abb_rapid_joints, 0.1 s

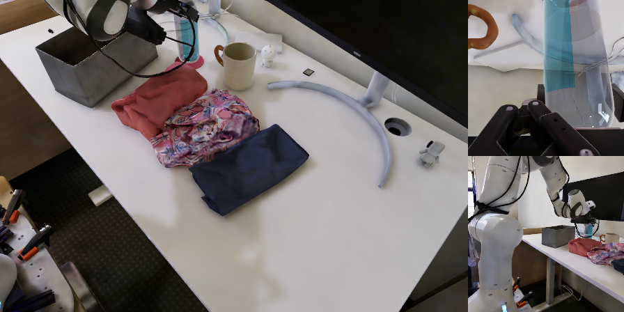R joints 15 15 -1 -119 9 185 -6, 737 162 152, 75 17 -64, -21 98 1, 65. Camera 232 -529 582, 46 44 -78, 72 -70 3
MoveAbsJ [14.7,15.0,-1.1,-119.2,9.4,184.6,-6.3], vmax, fine, tool0;
g_MoveTo 65.0;

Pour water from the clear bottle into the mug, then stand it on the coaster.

MoveAbsJ [14.5,14.7,-0.9,-119.2,9.5,184.3,-6.4], vmax, fine, tool0;
g_MoveTo 25.5;
